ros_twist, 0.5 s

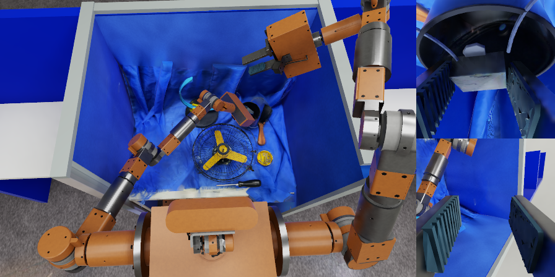R 431 -128 670, 0 86 -52, 8 51 85, 37. L 572 -213 134, 30 -54 -79, 87 49 0, 39. Camera -2 7 1238, 37 -2 -93, -5 -100 0

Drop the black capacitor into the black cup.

right_twist: {linear: {x: 0.000, y: 0.000, z: 0.000}, angular: {x: 0.00, y: 0.00, z: 0.00}}
right_gripper: {position: 0.037}
left_twist: {linear: {x: 0.005, y: 0.003, z: -0.003}, angular: {x: 0.01, y: 0.00, z: 0.03}}
left_gripper: {position: 0.037}
